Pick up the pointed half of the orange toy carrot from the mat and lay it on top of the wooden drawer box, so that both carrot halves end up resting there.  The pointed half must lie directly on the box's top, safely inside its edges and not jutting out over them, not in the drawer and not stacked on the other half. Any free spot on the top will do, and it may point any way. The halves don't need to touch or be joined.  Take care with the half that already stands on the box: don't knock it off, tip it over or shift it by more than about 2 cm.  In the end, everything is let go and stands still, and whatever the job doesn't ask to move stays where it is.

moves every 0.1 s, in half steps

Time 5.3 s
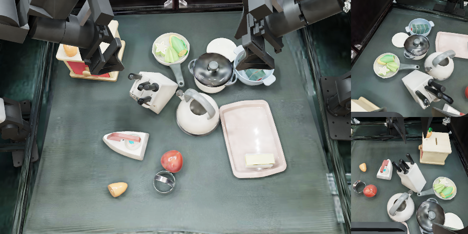C568 R532626335427568504503498600074 L466640342568569526534502406075

L497502472498500508500
L493504444493498516500
L488508417489496523500
L480520411487492529500
L470534416486488537500
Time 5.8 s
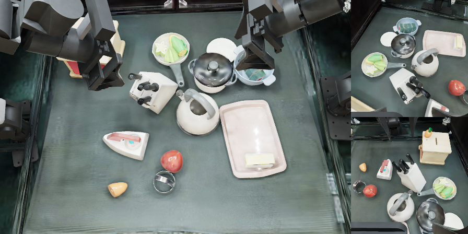C568 R532626335427568504503498600074 L468637328566572521530500405075

L464542420486486541500
L462542422488484541500
L462540422488484541500
L462542422490486542500
L464542422490486540500
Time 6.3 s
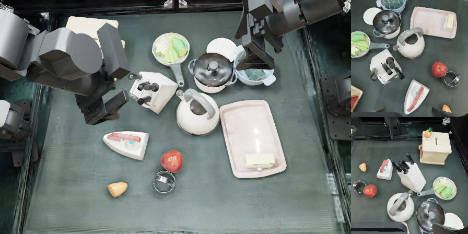C568 R532626335427568504503498600074 L466640310551584515532498405075

L464544422490486540500
L464548424492486540500
L466550424492486538500
L468552426492486538500
L468558428492488538500
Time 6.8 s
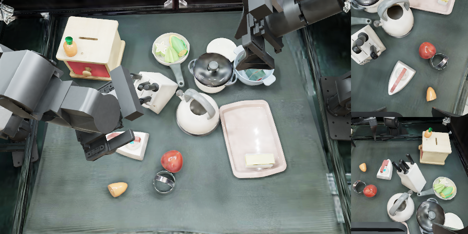C568 R532626335427568504503498600074 L463647293534593512535499406075

L472562428490488536500
L472566428490490536500
L473572431488490535500
L475576435488490535500
L479576443488492533500
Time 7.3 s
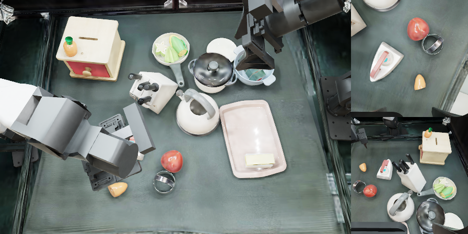C568 R532626335427568504503498600074 L460658280517598507539499408075

L480560457493492528500
L482560467493494524500
L483558475495494522500
L483560477495496522500
L483558481497496520500
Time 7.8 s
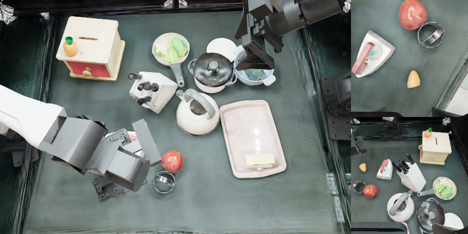C568 R532626335427568504503498600074 L460666275508600503541499409075

L483552483497498518500
L483546487497498516500
L485542487499498516500
L483542489499498516500
L483544489499498518500
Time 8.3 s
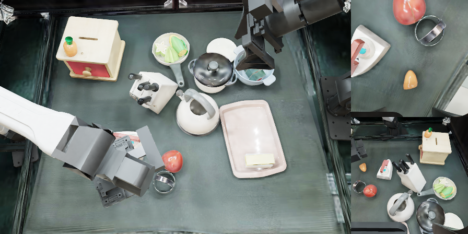C568 R532626335427568504503498600074 L460670272504600500542498409075

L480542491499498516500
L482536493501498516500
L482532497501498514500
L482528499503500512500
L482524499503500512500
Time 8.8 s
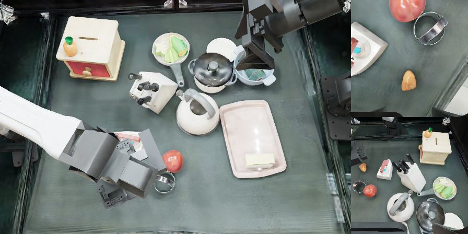C568 R532626335427568504503498600074 L460672271502600499542498409075

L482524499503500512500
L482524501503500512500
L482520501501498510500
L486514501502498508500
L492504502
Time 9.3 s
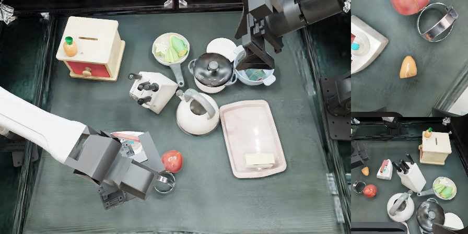C568 R532626335427568504503498600074 L458675271497600500543501410075

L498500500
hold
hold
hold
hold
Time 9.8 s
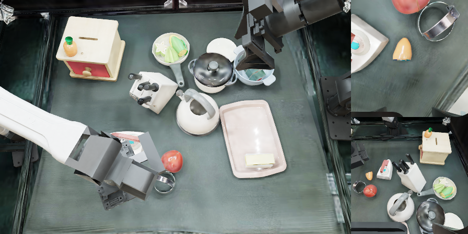C568 R532626335427568504503498600074 L457675271497600500543501410075

hold
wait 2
L517504511502504492478
L535508522505508484478
L556516537509514472490
L574524548512518465509
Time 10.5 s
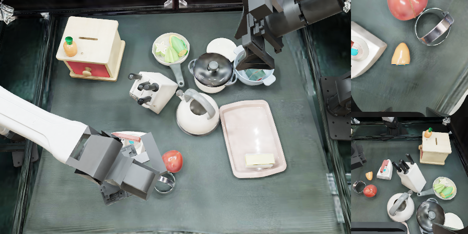C568 R532626335427568504503498600074 L460676273501600501540501408053

L581536558516520459500
L581538556516520457500
L568526541512518461500
L559520527510516464500
L553514519506514466500
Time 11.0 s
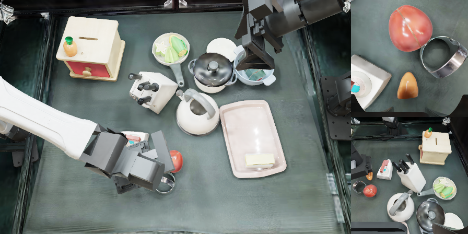C568 R532626335427568504503498600074 L468687280515598508531503405051

L545512514506512468500
L539508514503508472500
L535498512503506474500
L534492508501504478500
L530490508501504480500
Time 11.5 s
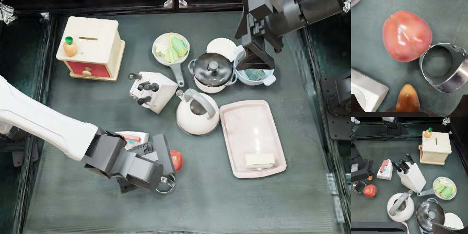C568 R532626335427568504503498600074 L470693281523597509527502404051

L526492507501502484500
L520498509501502486500
L518500509503502488500
L516500509503502490500
L516494509503502490500
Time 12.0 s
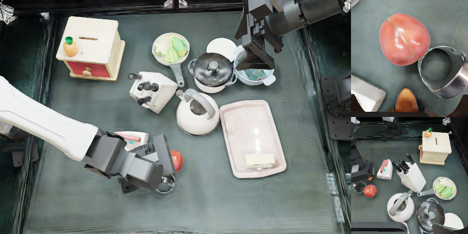C568 R532626335427568504503498600074 L472694281526596508527501404051

L514494509503502490500
L511494511502502492500
L509494510502502492500
L509492510502502492500
L509492510502500492500
